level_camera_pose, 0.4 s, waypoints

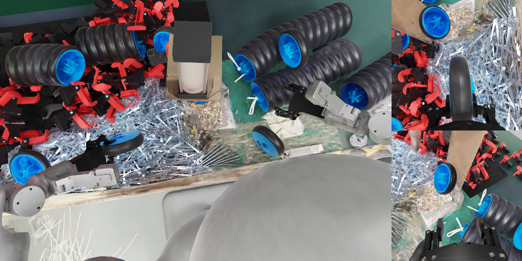R 235 696 287, -72 49 49, 42 -26 87, 55. L -231 723 147, 46 70 54, 20 51 -83, 31. Camera 944, 0 96 27, 100 0 0
R559674322428549549542474587055 L442681287546570554520551417031

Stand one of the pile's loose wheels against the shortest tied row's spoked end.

R531686306412539528512462592054 L480688297566567534501544410016
